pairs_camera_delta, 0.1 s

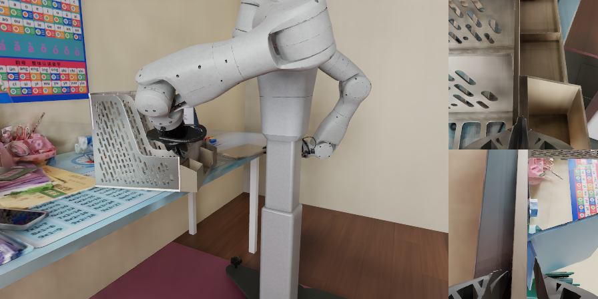R 180 3 1342, -99 3 -12, 0 -97 -23, 20. L -118 16 859, 10 56 82, 99 3 -15, 4. Camera 306, 0 -97 -22

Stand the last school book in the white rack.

R: position x=+0 y=+0 z=+0 rotation rx=-0.1 ry=+0.0 rz=+0.1 grip=-20 | L: position x=+0 y=+0 z=+0 rotation rx=+0.0 ry=+0.1 rz=-0.1 grip=-4
